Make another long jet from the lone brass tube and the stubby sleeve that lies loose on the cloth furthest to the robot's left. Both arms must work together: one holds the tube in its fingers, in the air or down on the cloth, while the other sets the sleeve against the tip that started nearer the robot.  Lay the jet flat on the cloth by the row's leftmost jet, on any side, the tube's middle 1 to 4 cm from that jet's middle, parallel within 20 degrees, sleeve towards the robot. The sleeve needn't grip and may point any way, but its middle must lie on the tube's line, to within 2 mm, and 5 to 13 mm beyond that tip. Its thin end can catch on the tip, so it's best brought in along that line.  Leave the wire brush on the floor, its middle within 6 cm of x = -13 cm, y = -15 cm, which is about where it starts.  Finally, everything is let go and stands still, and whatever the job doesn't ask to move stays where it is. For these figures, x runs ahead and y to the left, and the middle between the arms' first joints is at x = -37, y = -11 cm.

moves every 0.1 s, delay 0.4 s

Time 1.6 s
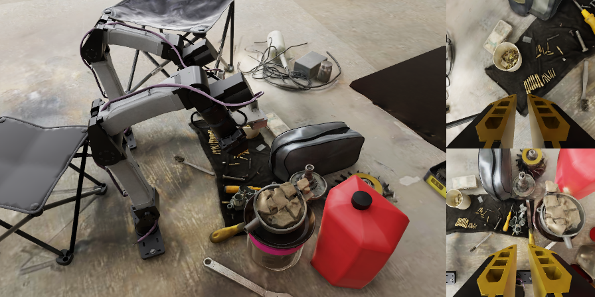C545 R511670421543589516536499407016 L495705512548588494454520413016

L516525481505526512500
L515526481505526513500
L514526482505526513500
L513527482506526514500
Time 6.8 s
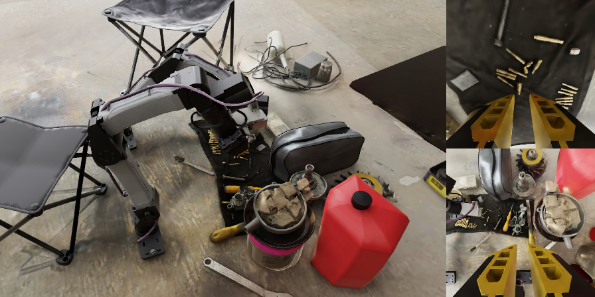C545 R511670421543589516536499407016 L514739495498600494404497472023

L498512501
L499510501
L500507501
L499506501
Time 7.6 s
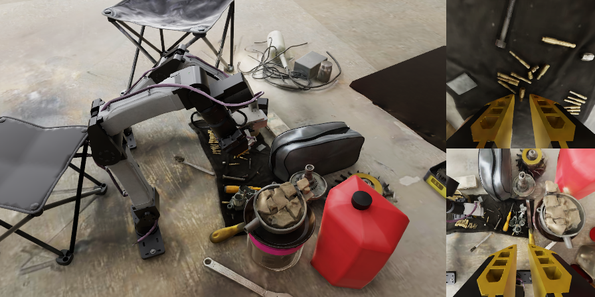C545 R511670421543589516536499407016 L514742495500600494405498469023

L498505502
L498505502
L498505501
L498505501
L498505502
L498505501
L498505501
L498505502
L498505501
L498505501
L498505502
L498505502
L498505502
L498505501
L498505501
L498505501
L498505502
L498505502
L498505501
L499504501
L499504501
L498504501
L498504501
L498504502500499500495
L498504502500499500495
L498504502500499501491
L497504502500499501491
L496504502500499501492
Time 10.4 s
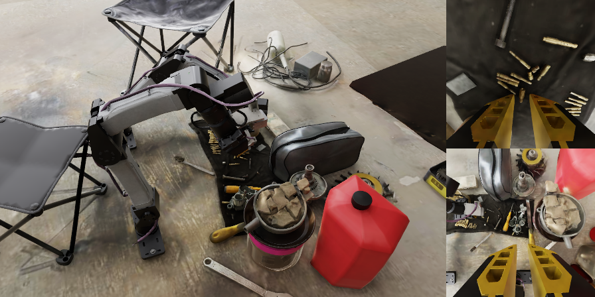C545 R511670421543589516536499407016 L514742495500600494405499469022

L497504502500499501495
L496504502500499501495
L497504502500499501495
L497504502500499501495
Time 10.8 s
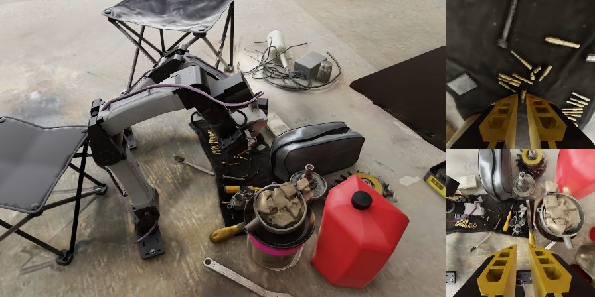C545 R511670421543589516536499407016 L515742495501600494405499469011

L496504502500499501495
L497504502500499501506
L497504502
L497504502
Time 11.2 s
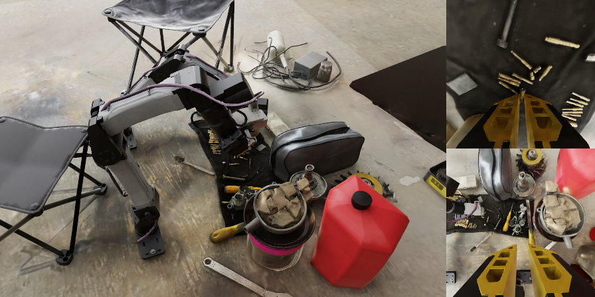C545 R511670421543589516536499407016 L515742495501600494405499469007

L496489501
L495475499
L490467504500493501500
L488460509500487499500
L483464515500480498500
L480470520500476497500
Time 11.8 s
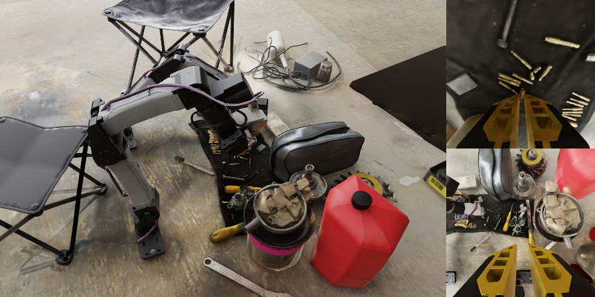C545 R511670421543589516536499407016 L514742495501600494405499469007

L478479525500473497500
L481486528500471496500
L484487527500471495500
L488486525501471494500
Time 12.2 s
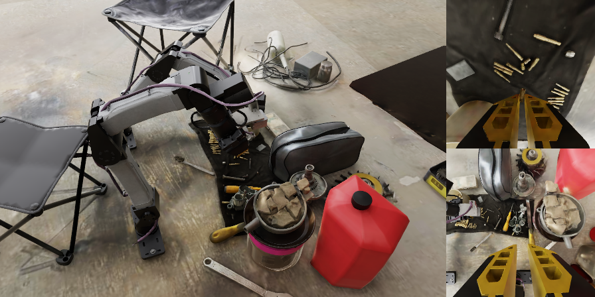C545 R511670421543589516536499407016 L508736497498600495410496457007

R500511509500501502500 L489484524501472493500
R500522519499502504500 L489485525501472493500
R500532526499503505500 L489486524501474493500
R501532529500505504500 L491487522502476494500
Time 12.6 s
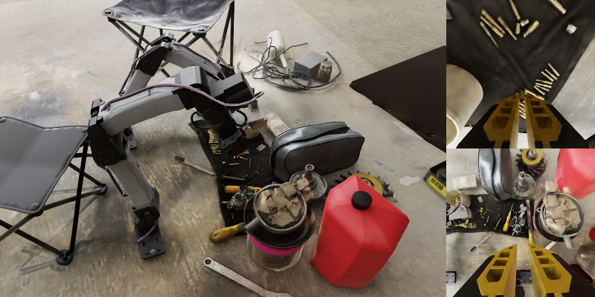C545 R511670421543589516536499407016 L499736505496600495425493434007

R504530526500507503500 L493487520502478494500
R506528526500508502500 L494488519502479494500
R507530527500508502500 L492488520502480494500
R506532528499508503500 L492488520502480494500
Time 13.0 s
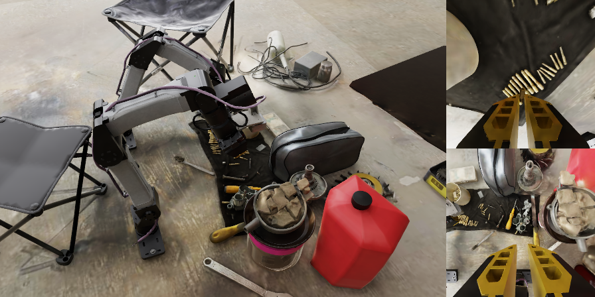C545 R510678427537592515537501407016 L494735510498600495441495419007

R506533528499508504500 L492488520502480494500
R506532528499508504500 L492489520502480494500
R505533527500508503500 L491489520502480495500
R504534528500508503500 L491492519502483495500
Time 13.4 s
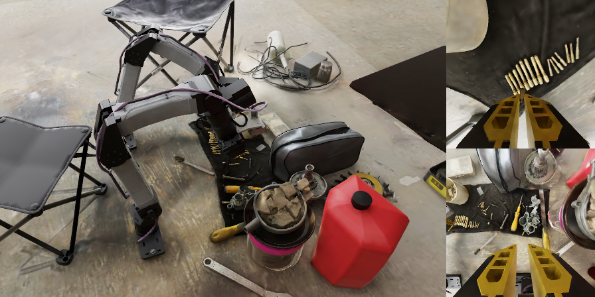C545 R509690437532594513533501406016 L489735515499600496459496409007

R504534528499507504500 L492495519502485495500
R505533529499507504500 L492498518502486495500
R504534529499507504500 L495499516503490495500
R502534528499507504500 L498500514503493494500
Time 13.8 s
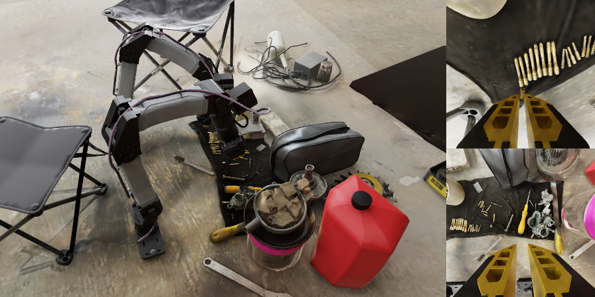C545 R510700445527596510529502404016 L485735519500600496474496403007

R502534528499507504500 L501500512503496494500
R502535528499506504500 L502499511502497494500
R502535529499506504500 L503499511502498494500
R502533528499506504500 L502498510502498494500
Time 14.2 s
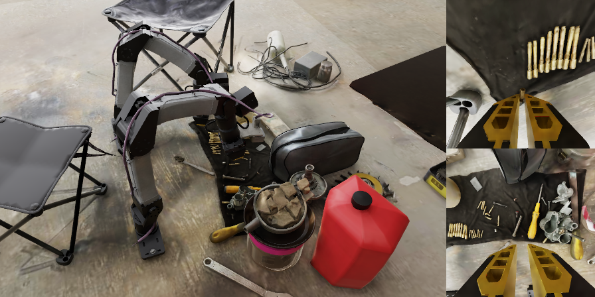C545 R510711455522597508525502403016 L480738523499600496485496401007

R502522520500505503500 L502497509502499495500
R503516519500504502500 L504495508503499495500
R504511520501504501500 L506494507503500495500
R503512522501503502500 L505495506503500495500
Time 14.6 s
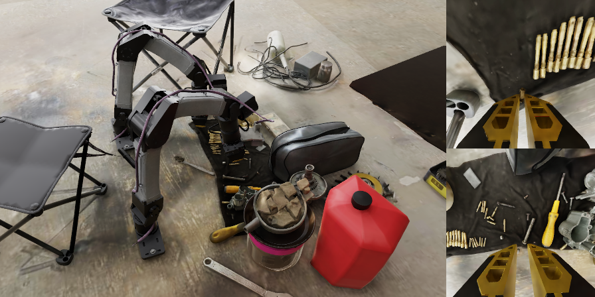C545 R510725464516599505520502402016 L479741525500600496488497401007

R501513519501503502500 L503496506502500496500
R500511515500502502500 L503496506502500496500
R500507513 L503496506502500496500
R500505512501501502500 L503496506502499496500
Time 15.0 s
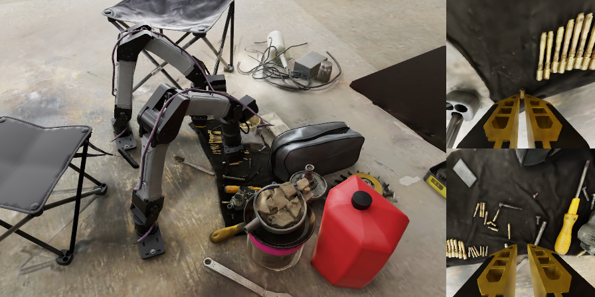C545 R511731469514599504517501401016 L479742525502600497488497401007

R500505511 L503496506502499497500
R500503509 L502496506502499497500
R499502507 L502499506502499497500
R499500506 L502501506502499497500
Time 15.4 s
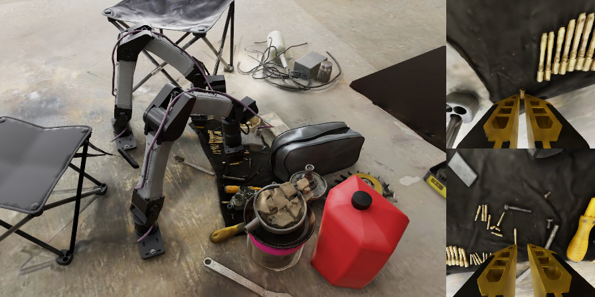C545 R511734472512599503515501401016 L479742525502600497488497401007

R499499505 L502502506502499497500
R499499505 L502502506502499497500
R499499505 L502502506502499497500
R499499505 L502502506502499497500
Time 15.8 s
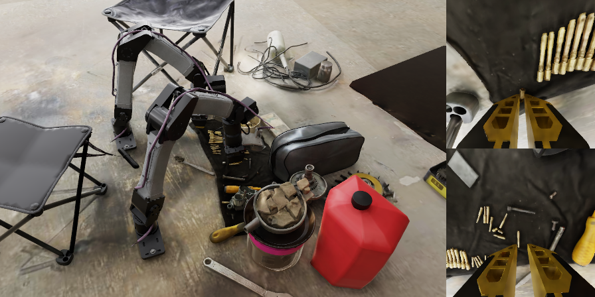C545 R511735473512599504515502401016 L479742525502600497488497401007

R498499504 L502502506502499497500
R498500504 L502502506502499497500
R498500503 L502502506502499497500
R498500502 L502502506502499498500
R499500502 L502502506502499498500
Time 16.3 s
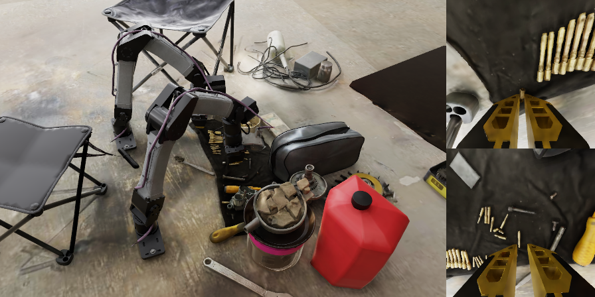C545 R512735474512599504514503401016 L479742525503600497488497401007

R499500502 L502502506502499498500
R499500502 L502502506502499498500
R498500501 L502502506502499498500
R498500501 L502502506502499498500
R498500501 L502502506502499498500
R498500501 L502502506502499498500
R498500501 L502502506502499498500
L502502506502499498500
L502502506502499498500
L502502506502499498500
L502502506502499498500
R499500500499501501508 L502501503502499498514
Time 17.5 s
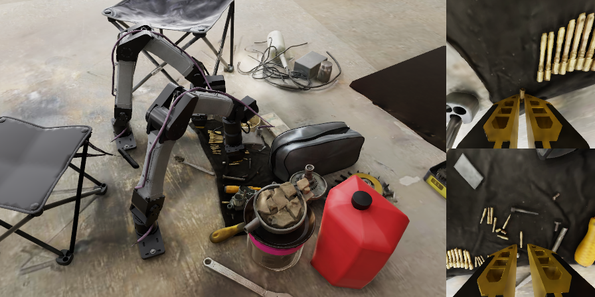C545 R512735475512599505515503401016 L479742525503600497488497401007

R499500499499501501508 L501499500502499498511
R499500499499500501505 L501496501502499497507
R499501499 L500494502502499496500
R499501499 L499487503503499494500
L498481503503499492500
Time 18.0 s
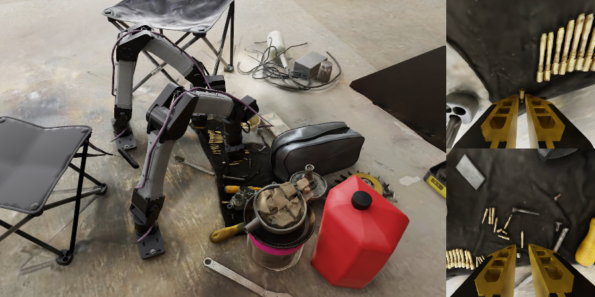C545 R512735475512599505514503401021 L479742525503600496488497401014

L499481503502500488500
L503482503500500483500
L505486502499501477500
L508488503497502473500
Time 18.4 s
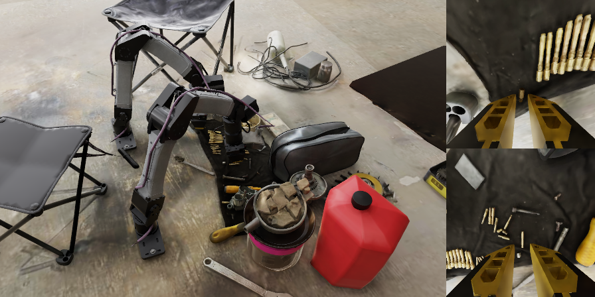C545 R512735475511599504514503401023 L479742525505600497488498401018

L512486502496503469500
L518483502496504466500
R501503499500501500500 L521481501496505464500
R503507500500502500500 L522480501497505463500
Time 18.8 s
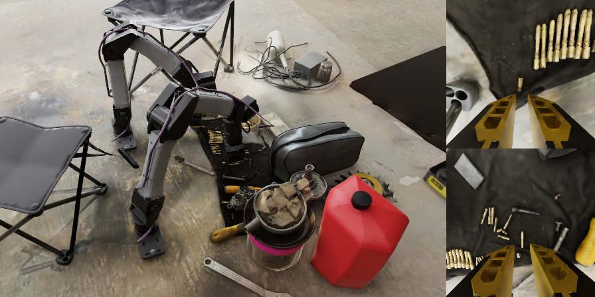C545 R512735475511599504514503401023 L475740525517599497488499401018

R506511500500503500500 L523479501497505463500
R508513500500504499500 L523477501498505465500
R509511500501504499500 L524475501499505469500
R508509501501504498500 L523473501499505470500
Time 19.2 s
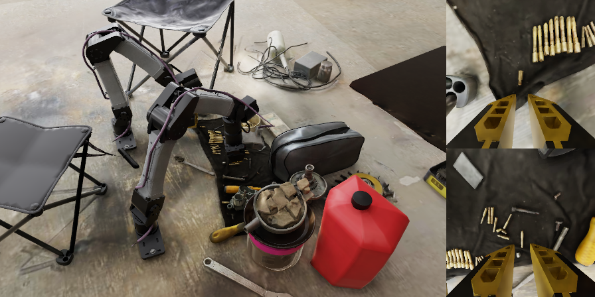C545 R511735475511599504514502401023 L473741526540591492488497401018

R507509500501503498500 L521473501499505470500
R506509500501502498500 L518474502499505471500
R505510498 L517473501500505469500
R503512497 L517472502500505466500
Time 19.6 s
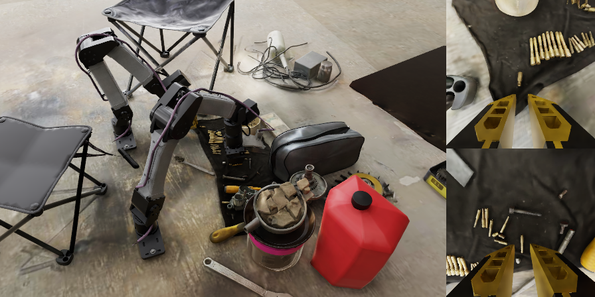C545 R512739475510599503513501401023 L474741525560579487486495401018

R502511495 L516474501500505471500
R501510494 L517472502502504477500
R501507495 L517472502503503483500
R501506495 L514475502503502487500
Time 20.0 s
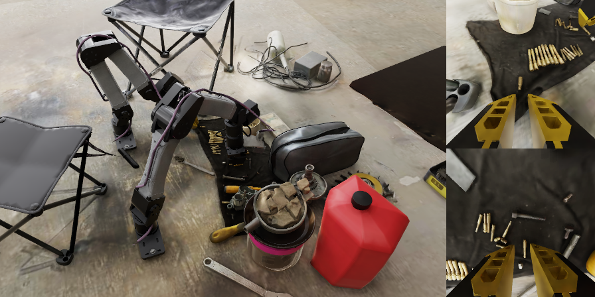C545 R513741476511599504512503401023 L474741525576563483483494402018

R501506495 L509481501502502490500
R501506494 L507485501501502492500
R501506494 L506486501501502493500
R501506494 L506488501501501494500
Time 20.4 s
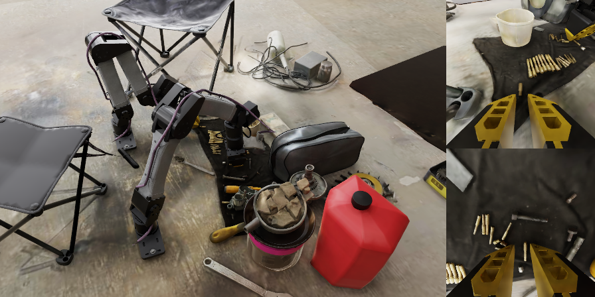C545 R513742476511599504512503401023 L476738525583553482481496402018

R501506494 L505488501501501495500
R501506494 L505488501502501495500
R501506494 L505489501502501495500
R500505495 L505489501502501495500
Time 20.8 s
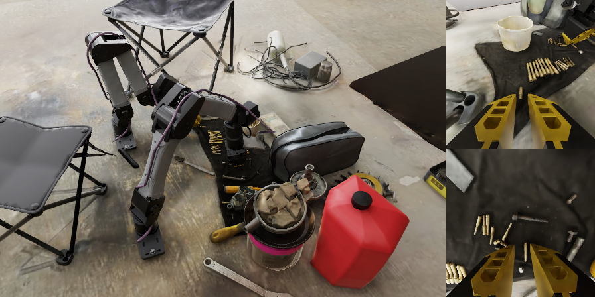C545 R513742477511599504512503401023 L477737525584551481480497402018

R501503496 L505488501501501495500
R501502496 L505488501501501495500
R501502496 L505489501501501495500
R501502497 L505488501502501495500
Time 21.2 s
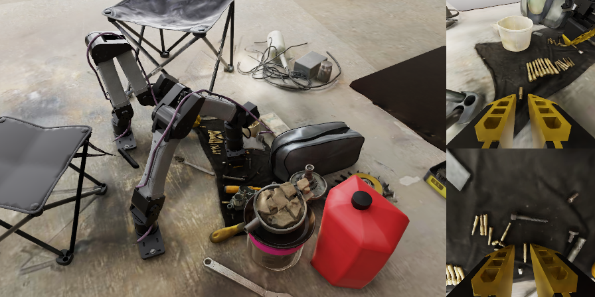C545 R512742476511599504512502401023 L477737525584551481480497402018

R501502496 L505489501502501495500
R501502497 L505489501501501495500
R501502497 L505488501501501495500
R501502496 L505488501502501495500
R501502496 L505489501502501495500
R501502496 L505489501501501495500
R501502496 L505489501501501495500
R501502497 L505488501502501495500
R501502497 L505488501502501495500
R501502496 L505488501502501495500
R501502496499501500495 L508491501501501493500
R501502496499501500495 L510494500501502492500
R501502497500501500491 L513499498500502491500
R501502497500501500491 L513500497500502490500
R501502498500501500492 L513494498501502489500
R500502499500500500494 L513489499502502489500
R500502500501500500495 L509492499502501492500
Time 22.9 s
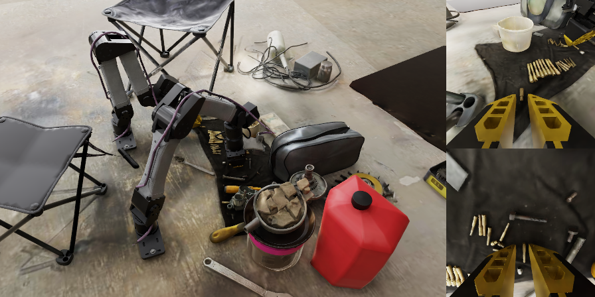C545 R513743476511599503511502401017 L478739526584550481480496402018

R500502500501500500495 L507494499502501493500
R500502500 L505497499502501494500
R500502501 L503500500501501495500
R500502501 L502501499501501497500
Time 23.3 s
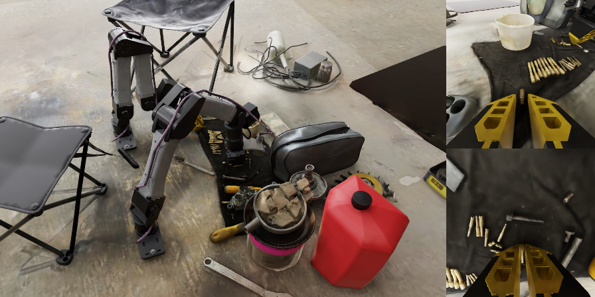C545 R513743475511599502511501401004 L480741525586547480479496402018

R500502501
R500502500501500500505
R500502501
R500502500
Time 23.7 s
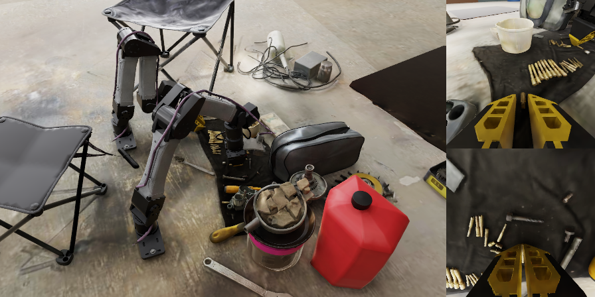C545 R513743475511599502511501401002 L481741525588543480478499402018

R500502500
R500502500
R500502500
R500502500
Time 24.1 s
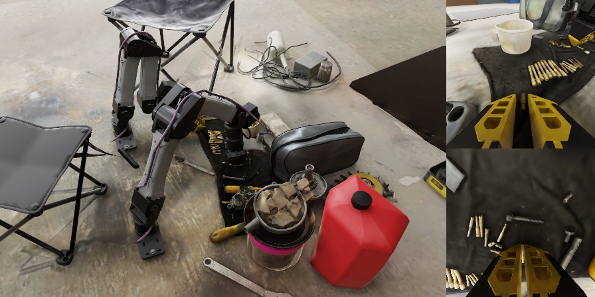C545 R513743475511599502511501401002 L481741525588543480478500402018

R498487500 L499502499499500500495
R495472499 L499502499499500500495
R495471499 L500502500499500500492
R492464512504503500500 L499502500499500501494
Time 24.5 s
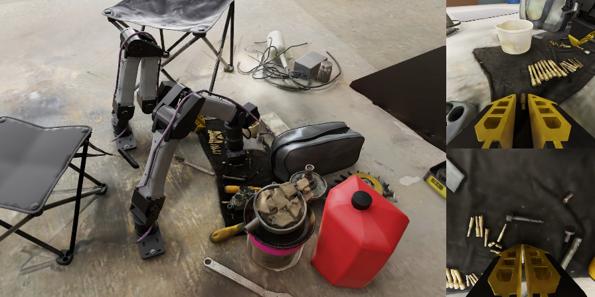C545 R513743475511599502511501401002 L481741525588542480478500402018

R491458526507506498500 L500502501499499501495
R490458533508508498500 L500502501500499501495
R486466539509509498500 L500502501500499501495
R485474541509511499500 L499502502500499501495
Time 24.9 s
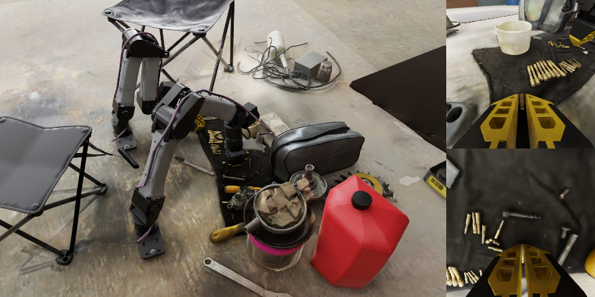C545 R512741474510600501510500400002 L481741525589541479477500403007

R485482543509513499500 L499502502499499501505
R489487534507511500500 L499502501
R489493534507511500500 L499502501
R489495537507512500500 L499502501
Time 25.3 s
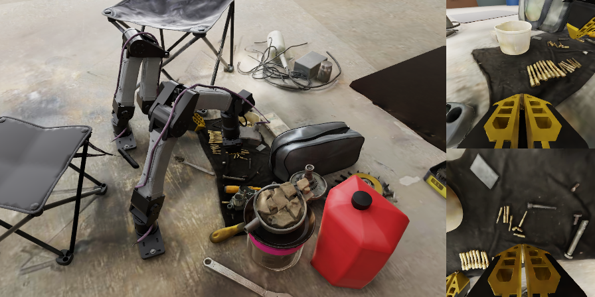C545 R509734485512599507503507400002 L481741525589541479477500403006

R488494545508513500500 L499502501
R491492539508510499500 L499502501
R491494538506508499500 L499502501
R491496537505507499500 L499502501
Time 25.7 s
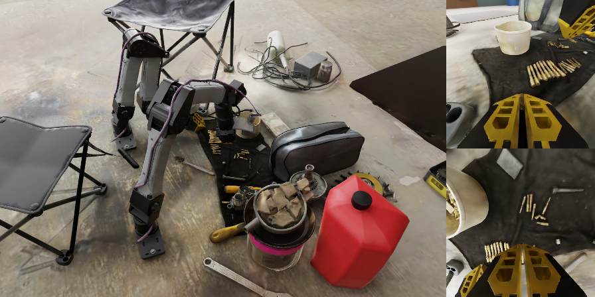C545 R505732494513599511494511401002 L481741525589541479477500403006

R490498540504506499500 L499502501
R486502540502504499500 L499502501
R487503535501503499500 L499502501
R493501525 L499502501
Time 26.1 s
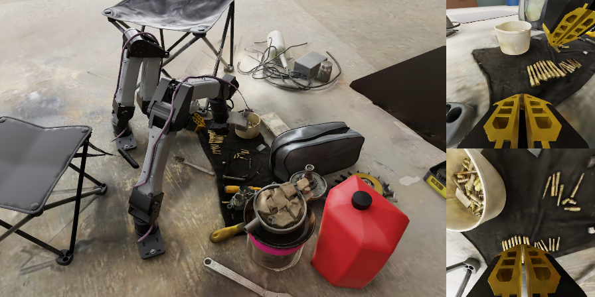C545 R501733506514598515485517403002 L481741525589541479477500403006

R495503516
R497503512
R499501509
R498502509
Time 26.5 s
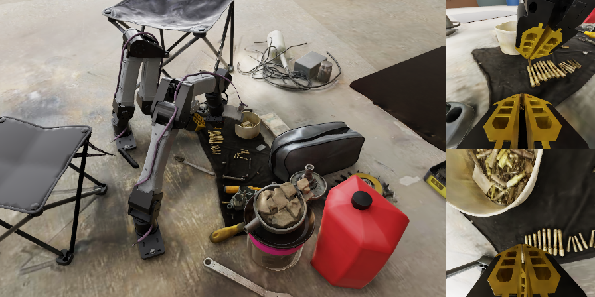C545 R497736519514597518483521404002 L481741525589541479477499403006

R498502508
R499501508
R500501507500500497500
R501501506500500497500
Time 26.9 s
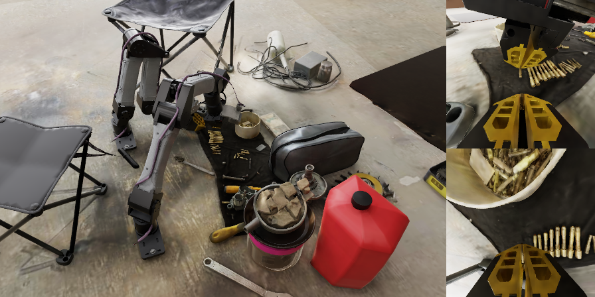C545 R496739523514598518481520404002 L481741525589541479477499403006

R502499505501500497500
R502501505501499497500
R502502505501499497500
R501503503
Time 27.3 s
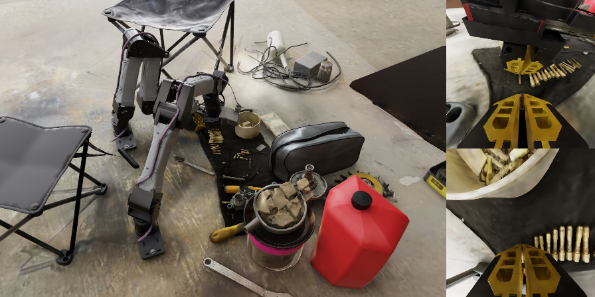C545 R495741523513598516481518404002 L481741525589541479477499403006

R500504501
R500503500
R500502500
hold
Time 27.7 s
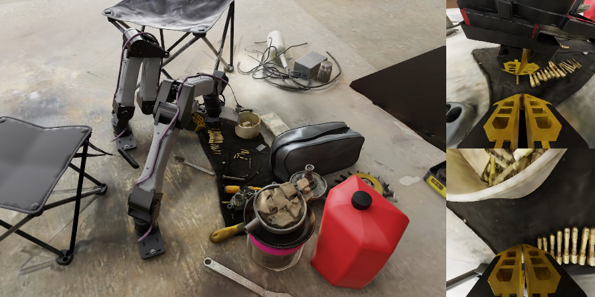C545 R495742525514597517481520404002 L481741525589541479477499403006

hold
L501499501500498501500
L503497502500497501500
L505497504500497501500
L507497506
L508497506
L508498506
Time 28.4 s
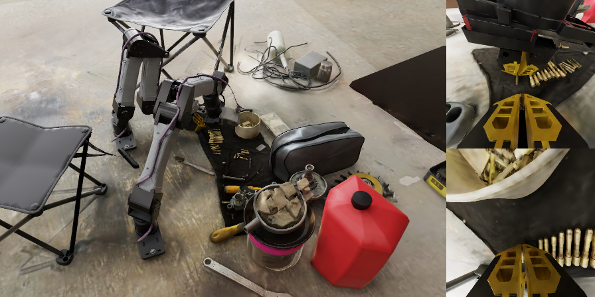C545 R495742525514597518481520404002 L481741525589541479477499403006

L507500505
L506499504
L506499504
L505499504
